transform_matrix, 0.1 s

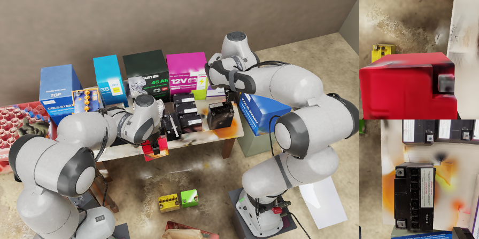R 440 -345 595, -1 0 -100, 100 -9 -1, 88. L 345 21 467, -3 -1 -100, 100 0 -3, 71. Camera -267 81 1669, 51 -15 -85, -29 -96 0
right matrix: 0.090 0.996 -0.006 0.440 0.996 -0.090 -0.003 -0.345 -0.003 -0.005 -1.000 0.595; gripper: 0.088
left matrix: -0.005 0.999 -0.034 0.345 1.000 0.004 -0.014 0.021 -0.014 -0.034 -0.999 0.467; gripper: 0.071

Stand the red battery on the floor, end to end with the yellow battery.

right matrix: 0.090 0.996 -0.007 0.440 0.996 -0.090 -0.002 -0.345 -0.002 -0.006 -1.000 0.595
left matrix: 0.012 1.000 0.002 0.356 1.000 -0.012 0.001 0.021 0.001 0.002 -1.000 0.485; gripper: 0.030
